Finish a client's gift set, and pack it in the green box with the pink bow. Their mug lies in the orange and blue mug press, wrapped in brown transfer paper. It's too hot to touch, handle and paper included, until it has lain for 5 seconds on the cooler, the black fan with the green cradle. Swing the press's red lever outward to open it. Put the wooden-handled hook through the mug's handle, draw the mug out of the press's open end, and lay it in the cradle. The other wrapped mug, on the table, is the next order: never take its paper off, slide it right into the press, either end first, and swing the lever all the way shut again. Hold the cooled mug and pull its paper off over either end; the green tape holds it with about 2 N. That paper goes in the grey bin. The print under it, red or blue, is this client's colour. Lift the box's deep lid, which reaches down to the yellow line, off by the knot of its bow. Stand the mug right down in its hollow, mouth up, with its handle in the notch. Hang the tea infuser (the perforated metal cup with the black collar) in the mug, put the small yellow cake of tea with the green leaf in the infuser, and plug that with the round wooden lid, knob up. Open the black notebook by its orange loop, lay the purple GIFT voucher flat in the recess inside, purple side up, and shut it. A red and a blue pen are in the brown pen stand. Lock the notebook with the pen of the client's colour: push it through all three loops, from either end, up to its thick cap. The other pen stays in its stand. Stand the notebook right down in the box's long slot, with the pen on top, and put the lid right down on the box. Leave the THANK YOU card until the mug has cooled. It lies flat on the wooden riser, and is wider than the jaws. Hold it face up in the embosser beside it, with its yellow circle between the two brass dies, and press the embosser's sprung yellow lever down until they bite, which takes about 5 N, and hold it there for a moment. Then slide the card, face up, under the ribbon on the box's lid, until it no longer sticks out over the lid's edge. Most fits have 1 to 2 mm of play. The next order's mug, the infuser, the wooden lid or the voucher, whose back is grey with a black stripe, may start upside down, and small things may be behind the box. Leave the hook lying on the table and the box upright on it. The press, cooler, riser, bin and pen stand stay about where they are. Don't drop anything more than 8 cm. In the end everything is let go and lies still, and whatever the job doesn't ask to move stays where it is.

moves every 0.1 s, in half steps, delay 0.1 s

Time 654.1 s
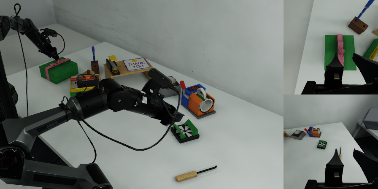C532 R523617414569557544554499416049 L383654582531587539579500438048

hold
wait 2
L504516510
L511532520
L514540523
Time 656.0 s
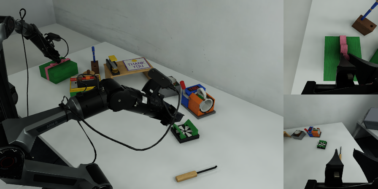C532 R523617414569557544554499416049 L385662587531587539579500439018

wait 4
L500482497
L501464496
L506440494500504500490
L510418490500508500490
L520402483501512501490
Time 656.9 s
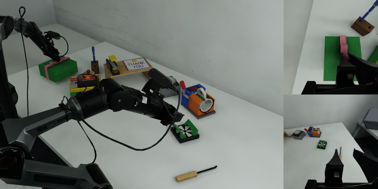C532 R523617414569557544554499416049 L385658586530587539579500439018

L527396473500514500490
L537400461500518500490
L544404454500522500490
L557412441499530501490
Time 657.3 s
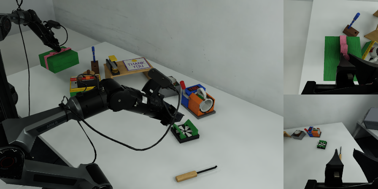C532 R523617414569557544554499416049 L390643583534586537574500433018

L566416433500534503490
L574426422500538503490
L582436415500542503490
L584450412500544500490
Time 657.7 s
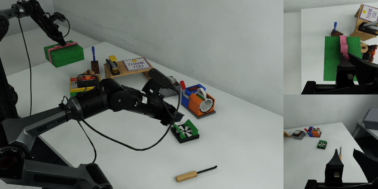C532 R523617414569557544554499416049 L402631572540587530561500420018

L587462409501546501490
L586476410501546501490
L587486412500546500490
L570498426501538499490
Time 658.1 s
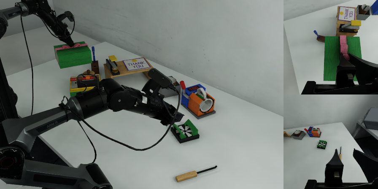C532 R523617414569557544554499416049 L416627558545587519540500408018

L559506437501532499490
L544514451501522499490
L537518464501514499490
L526522478503508497490
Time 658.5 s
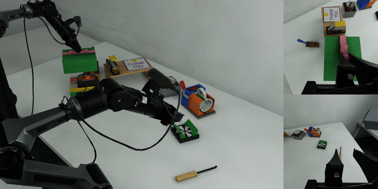C532 R523617414569557544554499416049 L426630548547588511524499403018

L519524487
L511512494
L509500497
L506490500
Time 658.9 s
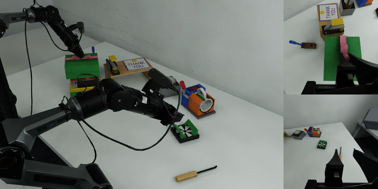C532 R523617414569557544554499416049 L428635546547588510522499402018

L504488499
L504488499
L504488499
L503490500
L503492500
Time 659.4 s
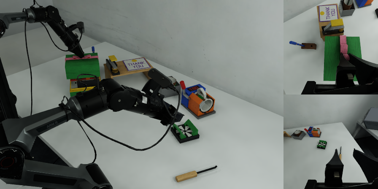C532 R523617414569557544554499416049 L429634546548587510521500402018

L501494501
L501496501
L501496501
hold
hold
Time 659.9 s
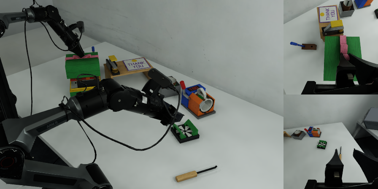C532 R523617414569557544554499416049 L429634546548587510521500402018

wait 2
L501506499
L501512499500498500490
L501522499
L501532499
L499538499
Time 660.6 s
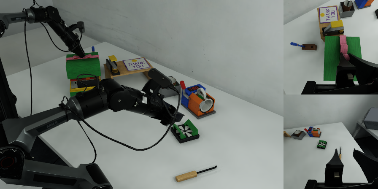C532 R523617414569557544554499416049 L429635546549587511521501402018

L499540499
L499542499
L500544500
L500542500
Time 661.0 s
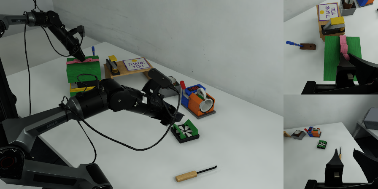C532 R523617414569557544554499416049 L429639546549586512522501402018

L500540500
L497540500
L497540500
L499532499
